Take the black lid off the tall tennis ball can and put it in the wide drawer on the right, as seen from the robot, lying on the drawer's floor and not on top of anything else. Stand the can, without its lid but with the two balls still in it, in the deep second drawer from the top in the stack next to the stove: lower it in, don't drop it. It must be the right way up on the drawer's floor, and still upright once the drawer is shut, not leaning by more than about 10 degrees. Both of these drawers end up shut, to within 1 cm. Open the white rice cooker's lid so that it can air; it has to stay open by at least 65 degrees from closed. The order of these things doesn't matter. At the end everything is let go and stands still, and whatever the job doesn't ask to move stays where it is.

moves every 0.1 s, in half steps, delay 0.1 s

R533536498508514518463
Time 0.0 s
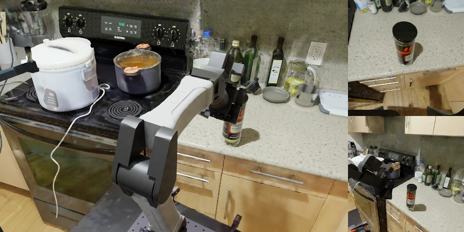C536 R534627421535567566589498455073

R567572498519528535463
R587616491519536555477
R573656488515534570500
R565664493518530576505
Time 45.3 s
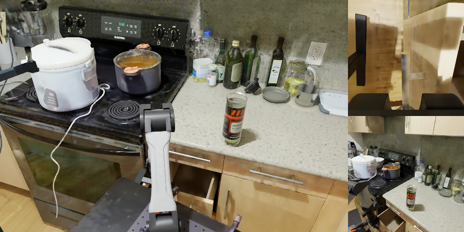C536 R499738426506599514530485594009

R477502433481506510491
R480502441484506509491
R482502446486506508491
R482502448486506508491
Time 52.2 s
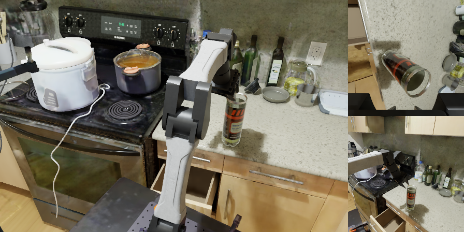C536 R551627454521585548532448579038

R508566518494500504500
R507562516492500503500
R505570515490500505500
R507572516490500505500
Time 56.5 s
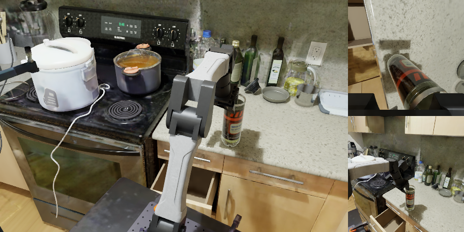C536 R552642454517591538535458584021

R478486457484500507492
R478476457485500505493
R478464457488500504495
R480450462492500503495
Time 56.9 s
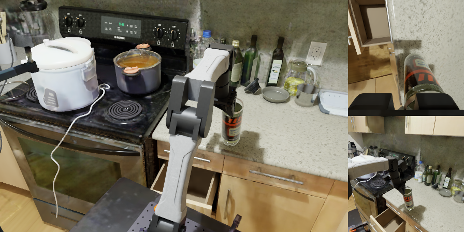C536 R549642446512596527537470588004

R477448459492500503500
R485456477
R495466496
R498476499506500496505
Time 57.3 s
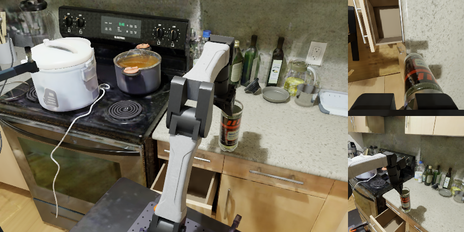C536 R546637440509597521538478590003

R496480499
R497480497
R497480497
R497480497
R497480497
R499482497
R499488497
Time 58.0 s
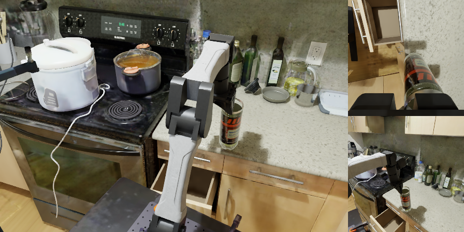C536 R546635440510597523538475589003

R500496500
hold
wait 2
R472502494498498499490
R443502486498496499497
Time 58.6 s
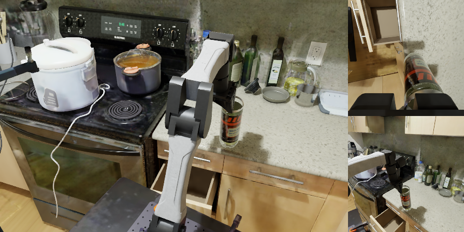C536 R546634440510597523538475589003

R421502478
R411504476497494501497
R415510476
R422516474496498500497
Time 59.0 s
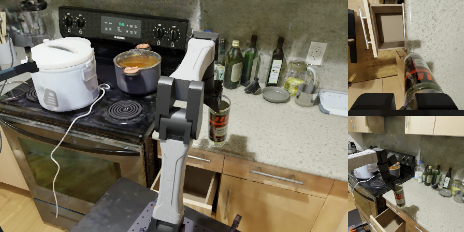C536 R533632437509596525534473590003

R422520474
R421518471494498500497
R423516472
R426528475494498498497
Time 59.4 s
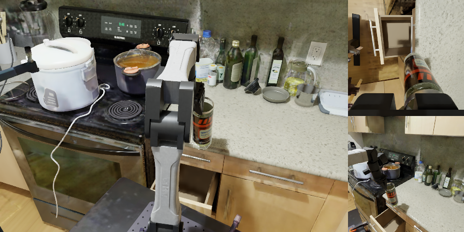C536 R519632434508597525531474592003

R429542479494500500497
R453542482492502499497
R476562491485504501497
R492580499482504502497
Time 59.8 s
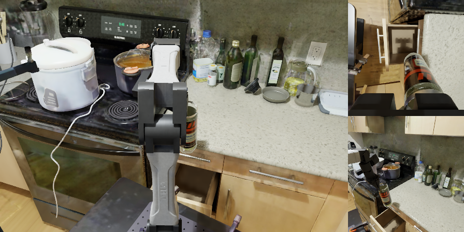C536 R507635432506597525529475592003

R497582501480502501497
R497600501475502503497
R498618506473500504497
R498620506471500504497
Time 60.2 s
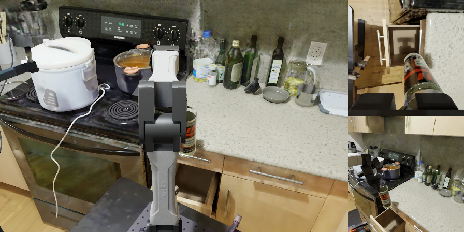C536 R507642433506597522530477592003

R497626501470500505497
R497626501472498506497
R497620501476498508497
R501626496474498507497
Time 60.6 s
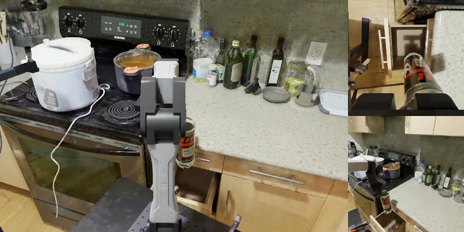C536 R506655436505599516530484594003

R504628495476500506497
R505628493476498506497
R505630487476498506497
R506632485476498506497
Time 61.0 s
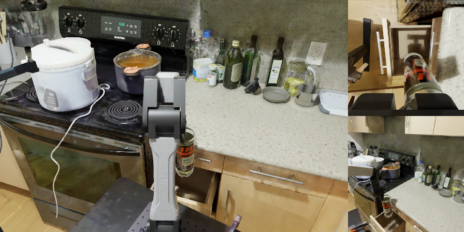C536 R507669439504599512531488594003

R506630485476498506497
R504632480477496504497
R503632475481496505497
R501624470481496504497
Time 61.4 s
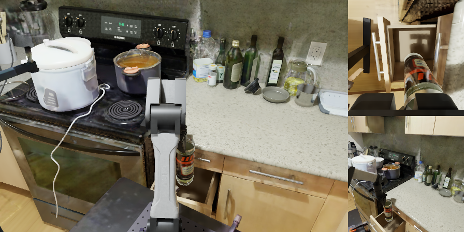C536 R508683442503600509532490594003

R500626466481498504497
R500630466481498504497
R501622464481498504497
R501624458480498503497
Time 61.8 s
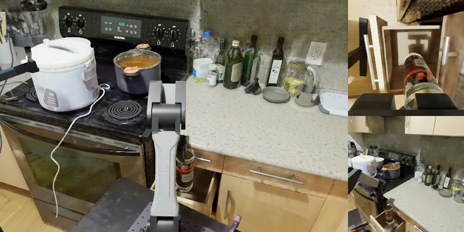C536 R508696444503599510531490594003

R501628458481498504497
R501622458484498502497
R502624451481498504497
R502626451481498504497
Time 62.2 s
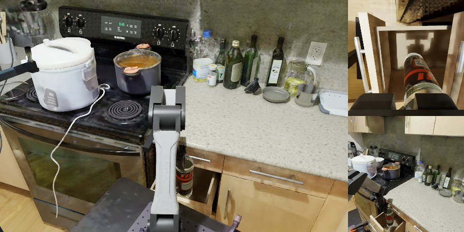C536 R508709445503599510531489594003

R501608453481498504497
R503604449482498502497
R500600455484498502497
R501584458486498503497
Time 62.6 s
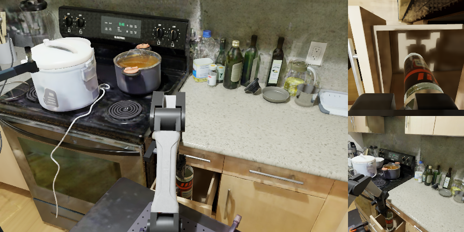C536 R508721444503600510532490594003

R500584451484498502497
R501578460487498501497
R502578462489498502497
R502570456484498502497
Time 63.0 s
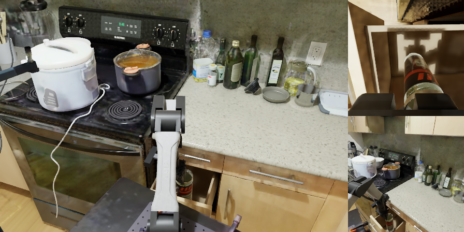C536 R508728444503600510532490594003

R502562462487498501497
R502558467489498502497
R503556471491498501497
R503556471490498503498
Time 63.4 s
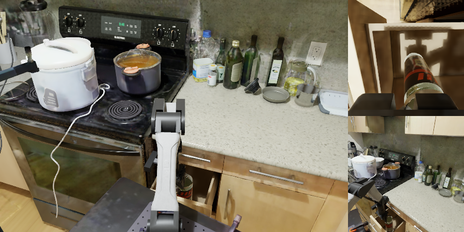C536 R508732442503600508532492595003

R501556470490498503497
R503556471490498503497
R503554471490498503497
R501548470489498502497
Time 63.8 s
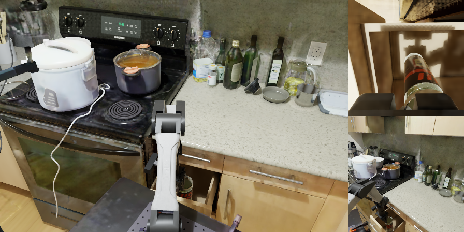C536 R508735443503600508532491594003

R502544468489496502497
R501540470490498503497
R502538468490498503497
R502538468489498502497
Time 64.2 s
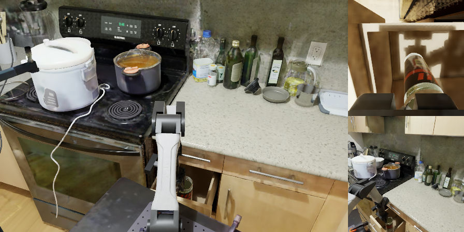C536 R508736443503600508532491594003

R502540467489498502497
R501534470491498501497
R502520479493498502497
R500508489
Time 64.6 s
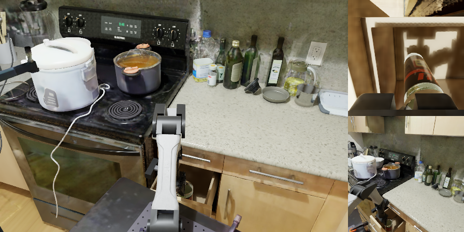C536 R508740440502600505531495595003

R500502494
R498502493
R498502493
R498502493
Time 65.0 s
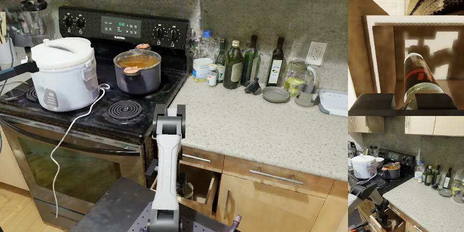C536 R508741439502600504530495595003

R498502493
R500502494
R500502494
R500502496
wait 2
R501506498
R499512497
R499512497
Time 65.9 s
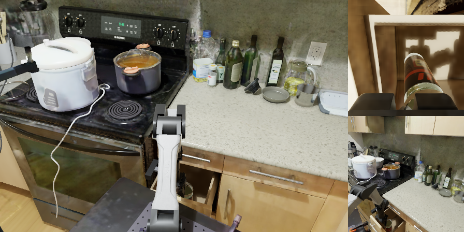C536 R508741439502600504530496595003

R500514500
R500514504
R500510506
R499510508
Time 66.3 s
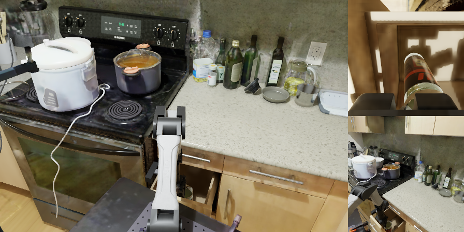C536 R508743437502600503530497595003

R500500500500500500497
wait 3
R500500500500500500527
R500500500500500500527
R500500500500500500522
R498502493
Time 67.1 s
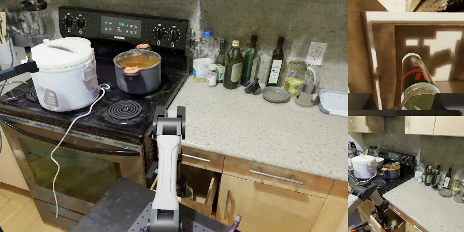C536 R509743439502600504530495595029

R497502490
R497502490
R497502490
R497502490
R497502490
R497484492
R498466495
R498446495
R498428499
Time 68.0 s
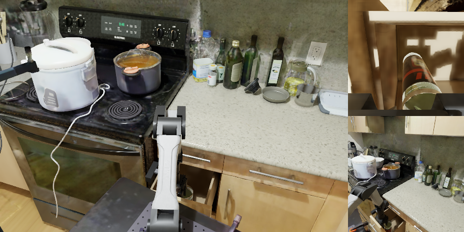C536 R508742437502600502529497596029

R495400509504504500500
R493378512506506500500
R485380511508508501500
R478386517513510501500
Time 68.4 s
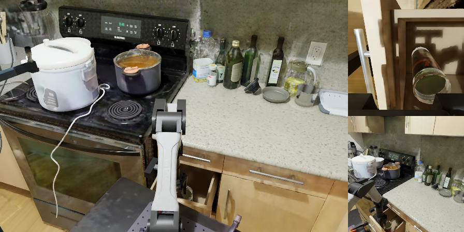C536 R508731432502600496531503595028

R465416495507512503500
R451444472500512504500
R454466476500510506500
R458476475500508506500
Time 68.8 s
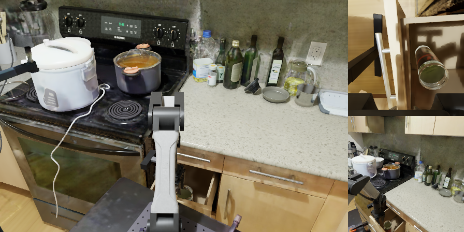C536 R504721427501600494536505593028

R465478484505508504500
R466476489505508504500
R469478497506506502500
R474480507509504504500
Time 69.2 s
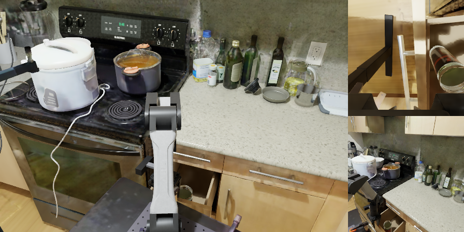C536 R500721418499599488539512591028

R480482512512502502500
R483484515512500502500
R485484518513500501500
R484484519513500501500
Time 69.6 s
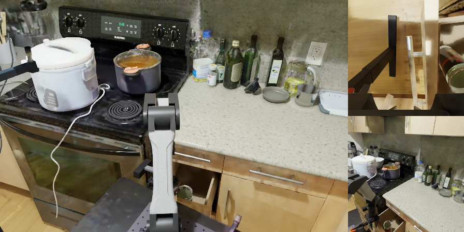C536 R498723414498599486541514590028

R484486519513500501500
R486484520513500501500
R486482525513500501500
R489480528513500501500
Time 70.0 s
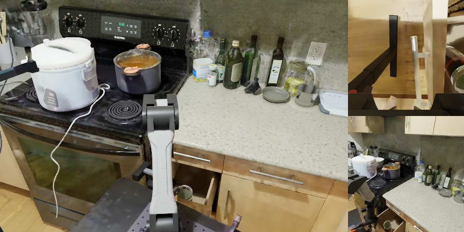C536 R497724412498599486541514590028

R489478534514498501500
R490478532514498501500
R490478532513498501500
R490478532513498501500
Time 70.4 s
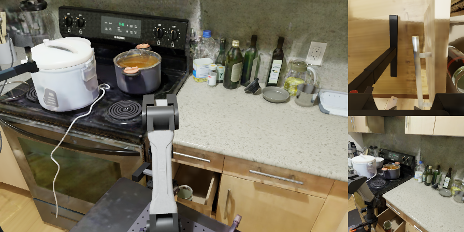C536 R497724412498599486541514590028

R492480531512500502500
R495488524508500501500
R497494514
R499498508
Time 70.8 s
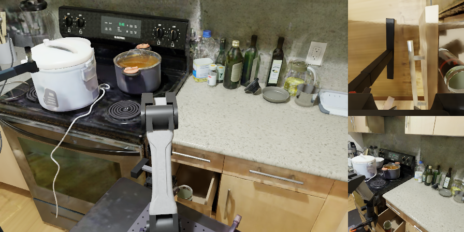C536 R496721415497599490541510591028

R499498508
R501498509
R500500506
R500500504
hold
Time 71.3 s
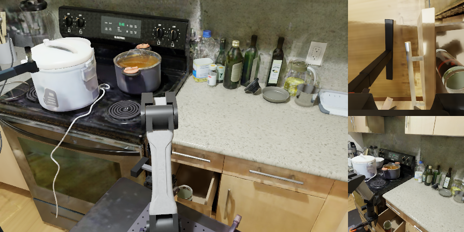C536 R496721416497600491541509591028

hold
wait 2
R504510506497502501479
R506522513495502502479
R509534516493502502490
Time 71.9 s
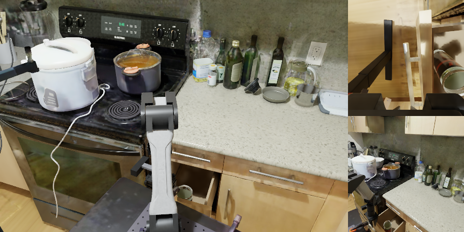C536 R495721419497600493541507591009

R510552502489502502507
R510568480487502501500
R513578473489500500500
R513574484497498497500
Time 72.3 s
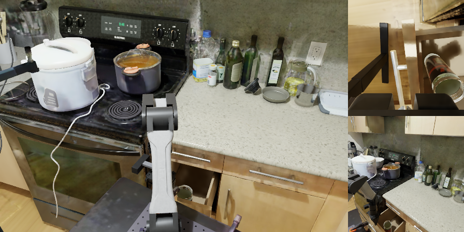C536 R495727424497600494541507591005

R517568494504494495500
R525550514513492488500
R534542533524488483500
R543536549530484477505
